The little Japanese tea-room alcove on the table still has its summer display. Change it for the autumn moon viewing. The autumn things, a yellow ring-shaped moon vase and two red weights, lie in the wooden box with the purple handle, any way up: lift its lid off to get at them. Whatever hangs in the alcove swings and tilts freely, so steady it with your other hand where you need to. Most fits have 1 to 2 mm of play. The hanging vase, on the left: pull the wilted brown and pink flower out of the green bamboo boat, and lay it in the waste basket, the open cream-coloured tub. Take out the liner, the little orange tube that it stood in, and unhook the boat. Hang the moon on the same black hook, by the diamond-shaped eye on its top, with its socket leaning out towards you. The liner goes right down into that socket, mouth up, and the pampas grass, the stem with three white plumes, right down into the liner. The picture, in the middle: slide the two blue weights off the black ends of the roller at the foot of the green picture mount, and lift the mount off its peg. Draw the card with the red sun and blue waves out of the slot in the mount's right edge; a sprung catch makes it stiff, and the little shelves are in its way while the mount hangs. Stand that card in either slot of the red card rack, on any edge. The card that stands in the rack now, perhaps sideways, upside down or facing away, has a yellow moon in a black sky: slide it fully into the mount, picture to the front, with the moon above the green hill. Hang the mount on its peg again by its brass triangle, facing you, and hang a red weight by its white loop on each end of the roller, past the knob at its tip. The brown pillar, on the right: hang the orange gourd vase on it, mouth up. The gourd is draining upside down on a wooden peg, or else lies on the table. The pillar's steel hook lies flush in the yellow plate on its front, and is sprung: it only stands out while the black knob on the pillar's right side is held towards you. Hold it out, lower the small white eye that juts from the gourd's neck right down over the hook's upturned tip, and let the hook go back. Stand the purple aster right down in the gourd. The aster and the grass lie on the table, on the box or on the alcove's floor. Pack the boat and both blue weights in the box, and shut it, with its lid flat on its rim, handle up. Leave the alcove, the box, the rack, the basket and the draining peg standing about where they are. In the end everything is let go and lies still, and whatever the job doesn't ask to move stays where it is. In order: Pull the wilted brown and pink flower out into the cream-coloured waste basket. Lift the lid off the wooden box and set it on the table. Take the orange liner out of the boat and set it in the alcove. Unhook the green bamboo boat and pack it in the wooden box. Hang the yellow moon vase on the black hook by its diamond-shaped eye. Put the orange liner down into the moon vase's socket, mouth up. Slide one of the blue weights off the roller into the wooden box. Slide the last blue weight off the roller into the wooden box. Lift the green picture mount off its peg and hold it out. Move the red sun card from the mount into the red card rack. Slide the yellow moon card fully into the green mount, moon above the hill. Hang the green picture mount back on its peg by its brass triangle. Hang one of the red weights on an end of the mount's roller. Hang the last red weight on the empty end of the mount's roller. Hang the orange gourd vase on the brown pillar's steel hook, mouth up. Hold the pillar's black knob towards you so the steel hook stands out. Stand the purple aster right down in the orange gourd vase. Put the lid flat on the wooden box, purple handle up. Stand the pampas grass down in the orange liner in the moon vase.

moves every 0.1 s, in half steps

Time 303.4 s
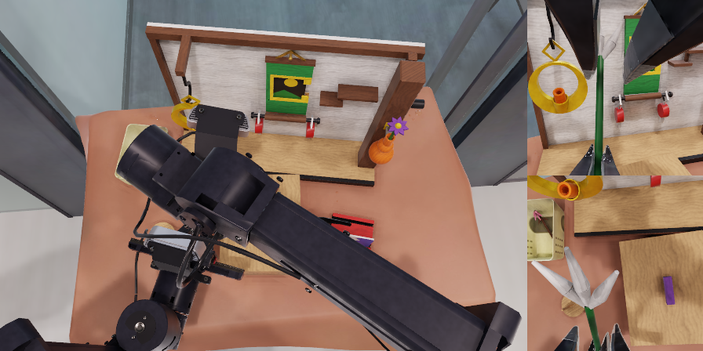C569 R481643303491591540598515489022 L478656299529506596596504471004

R492510506
R494508504496498502500
R494508504
R494512502
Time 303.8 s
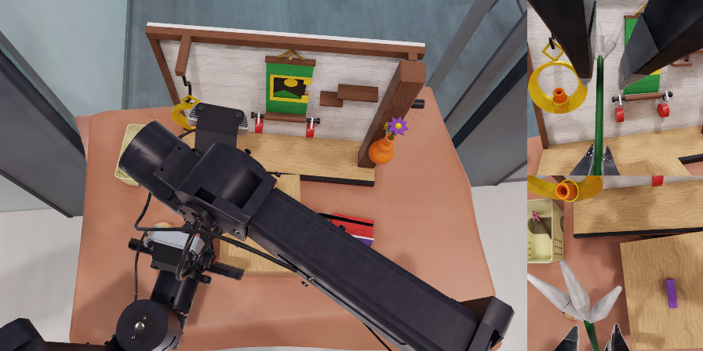C569 R480645305491591539598515488022 L478656299529506596596504471004

R494508502496498500500
R494506500
R496502498496498502478
R498500496498498502478
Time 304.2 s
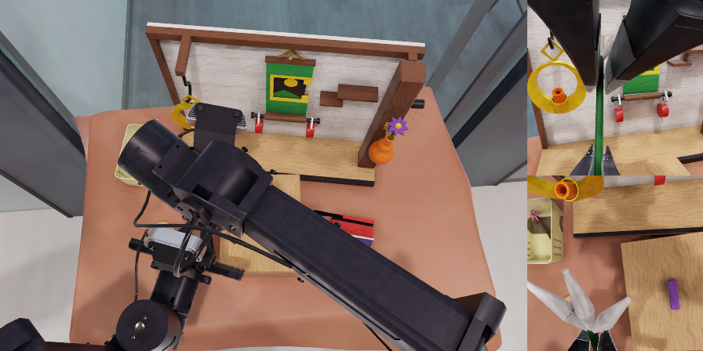C569 R479646305491592539598515488009 L479656299529506596596504471004

R498500496498498502491
hold
R498498496 L498496500
R498498496 L498496500
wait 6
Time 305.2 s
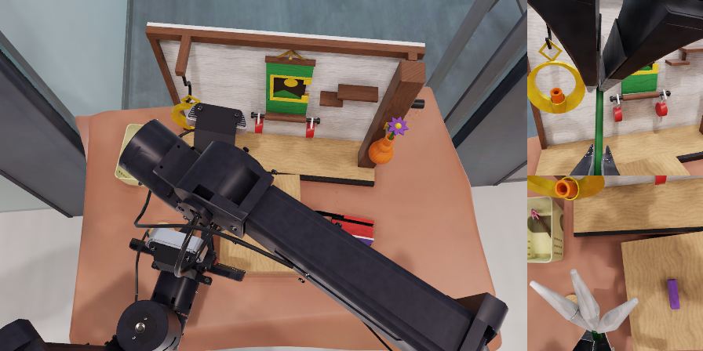C569 R480646305491592538598515489004 L479656299529506595595505470004

L498498502500498498516
L496498504500498498516
L498498502500498498511
R504498504 L500504500
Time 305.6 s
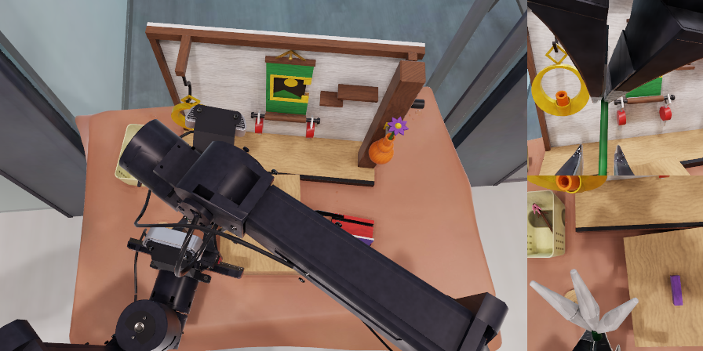C569 R479647304489593536598516489004 L478655300527505596596504472018

R504498504 L497506480
R504498504 L492506462
R495492516518504495496 L488506451
R489486527532504492496 L486504451
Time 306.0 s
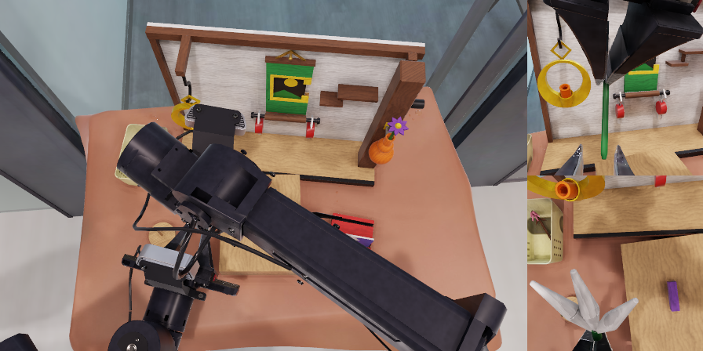C569 R479646306492590542598514489004 L476656293528505596596503472018

R482484535541504490496 L468508462496510504500
R484484537543504490496 L449512471492518508500
R486486539541506490496 L446522495490526509500
R486486535538504492496 L449532513487530511500
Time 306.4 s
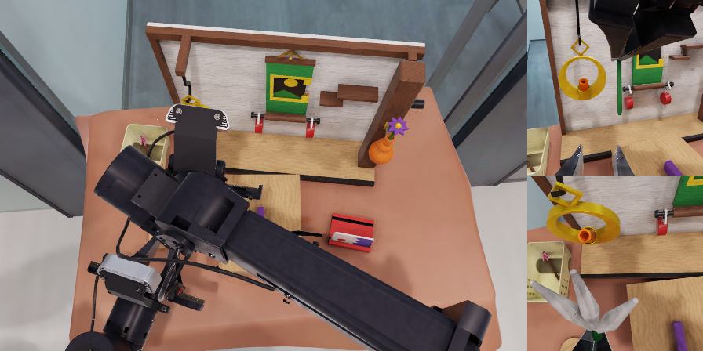C569 R476644311498577564599510490004 L465655290534507594594505465018

R489490529530504494496 L463532516487528511500
R491492528528504493496 L467530518486530509500
R490488530532504494496 L459532524486530509500
R491492528528502491496 L463530522486528509500
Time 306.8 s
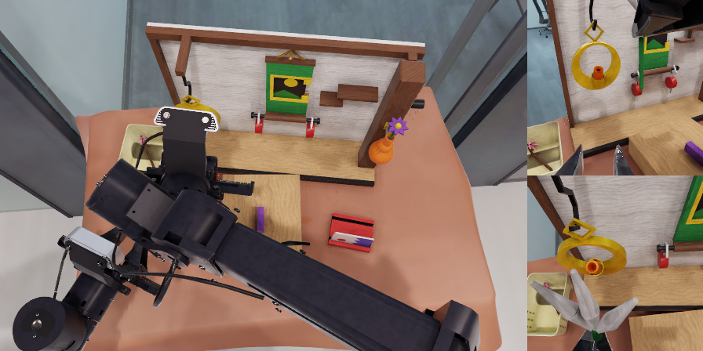C569 R474643315503564576599508490004 L454658296546514588588506453018

R489488527530502494496 L465530522486530509500
R489486529534504494496 L459532528484530507500
R489488525530504494496 L463530522486526505500
R489484529532504494496 L467528518486526505500
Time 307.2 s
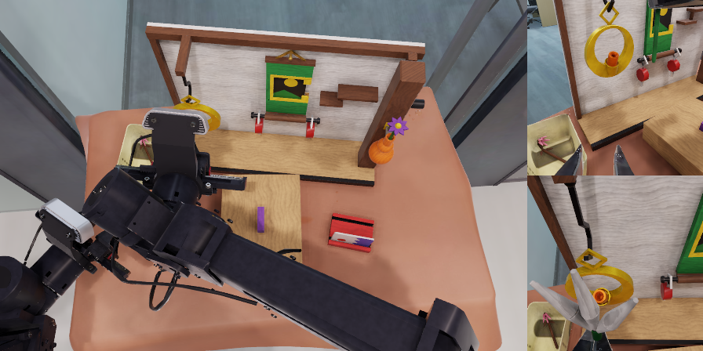C569 R472642319506549587599505490004 L444661303557521580581506441018

R489490529532504492496 L467524516488524505500
R491496526528504493496 L473524513488520503500
R490496530532504494496 L494520500490514499500
R490494532534504492496 L504514492494508500500
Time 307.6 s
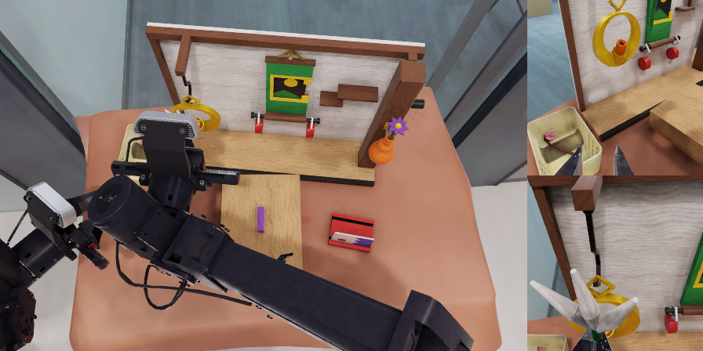C569 R470642322509533594599503490004 L439663306562526574576506435019

R493496526526504493496 L506510490496506498500
R497494522524504495496 L506510492496504498500
R497496520522504497496 L506508492496504498500
R499502522522504495496 L506508494496504498500
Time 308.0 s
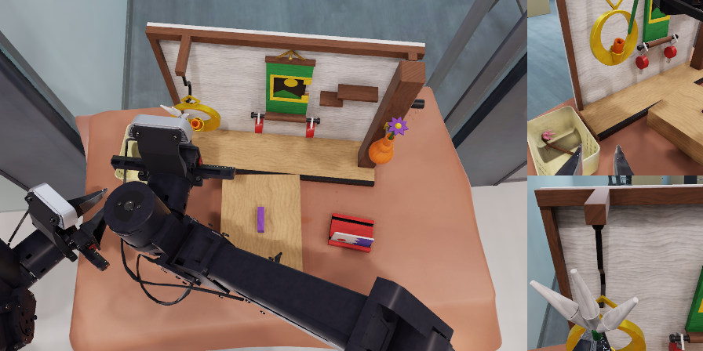C569 R469643327512516598599500488004 L440664305563526574575506434019

R499502520520502495496 L504506494
R499498512514500497496 L502506496
R500502508506500500496 L502504498
R498510508
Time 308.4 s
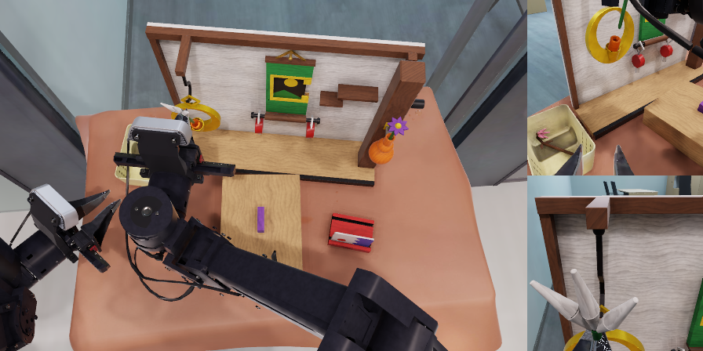C569 R469643329513509599599499487004 L440664305564526572574504433019

R498514508
R498508506
R496502504
R496500504
R496500504
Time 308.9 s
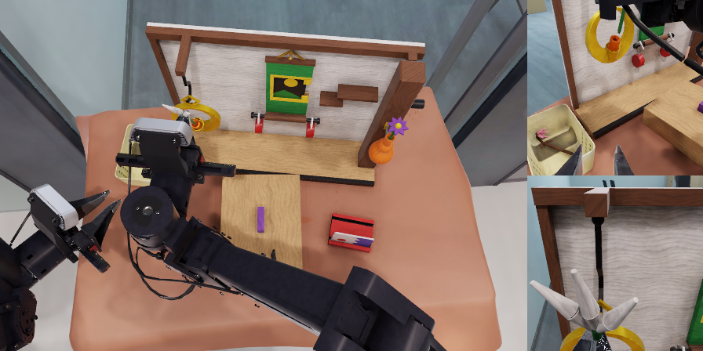C569 R469645329514509599599499486004 L440664305564526572574504433019

R496500504
hold
hold
hold
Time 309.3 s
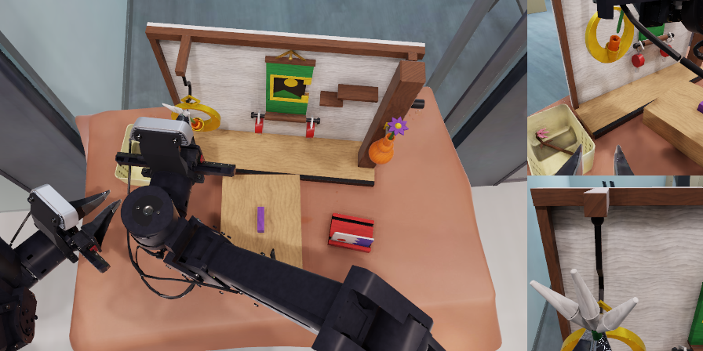C569 R469645329514509599599500486004 L440664305564526572574504433019

hold
hold
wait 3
R500506498504500498496
R500510498506502496496
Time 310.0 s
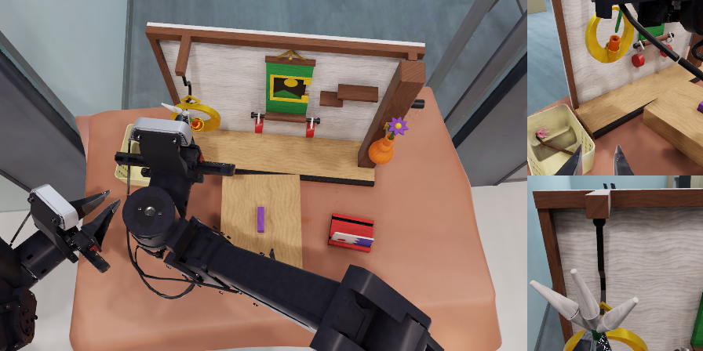C569 R469644330513508599599500487004 L440664305564526572574504433019

R502514500
R504512500
R504510502
R504512502
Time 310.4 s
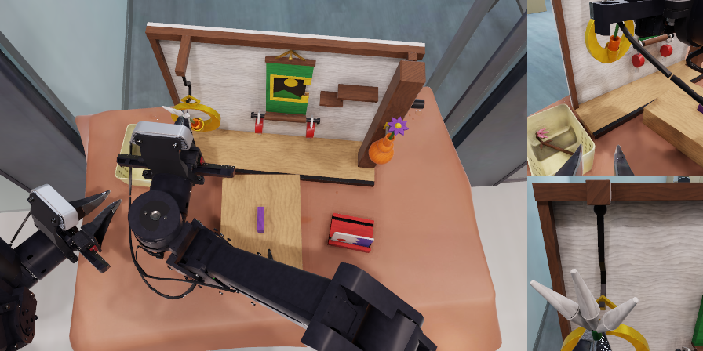C569 R469647330514505599599500486004 L440664305564526572574504433019

R502514502
R502512502
R502514504
R502516506
